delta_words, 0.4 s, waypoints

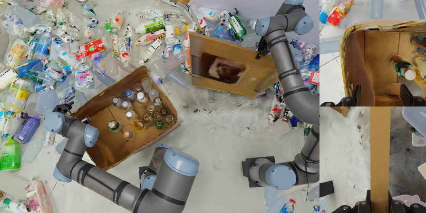R 537 1220 465, -21 83 -51, 16 55 82, 23. L -384 1163 71, 0 100 0, 84 0 54, 62. Camera 1550, 0 99 15, 100 0 0

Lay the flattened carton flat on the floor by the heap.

R right 18 down 11 near 117 tipnear 12 cw 15 tipleft 4 close 23 L left 51 down 7 near 15 ccw 4 close 1
